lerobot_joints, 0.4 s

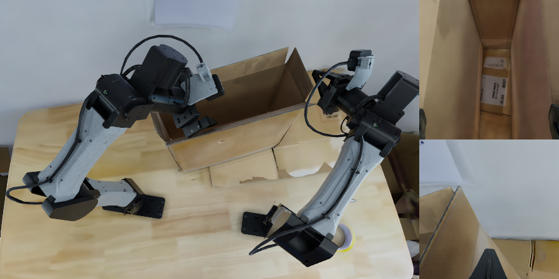R joints -28 73 84 -47 -63 -12, 329 -232 394, 74 62 -27, 53 -78 -34, 0. L joints -37 75 102 -76 13 21, 218 23 370, 39 -56 -73, -87 -49 -9, 97. Camera -99 -40 970, 36 6 -93, 16 -99 0
{"right_j1.pos": -27.7, "right_j2.pos": 72.8, "right_j3.pos": 83.7, "right_j4.pos": -47.2, "right_j5.pos": -62.8, "right_j6.pos": -12.1, "right_grip.pos": 0, "left_j1.pos": -36.7, "left_j2.pos": 74.7, "left_j3.pos": 102.4, "left_j4.pos": -75.8, "left_j5.pos": 12.7, "left_j6.pos": 21.3, "left_grip.pos": 99}

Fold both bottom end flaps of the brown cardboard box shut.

{"right_j1.pos": -27.7, "right_j2.pos": 72.8, "right_j3.pos": 83.8, "right_j4.pos": -47.2, "right_j5.pos": -62.8, "right_j6.pos": -12.1, "right_grip.pos": 0, "left_j1.pos": -36.7, "left_j2.pos": 74.2, "left_j3.pos": 102.2, "left_j4.pos": -75.0, "left_j5.pos": 13.2, "left_j6.pos": 20.9, "left_grip.pos": 100}
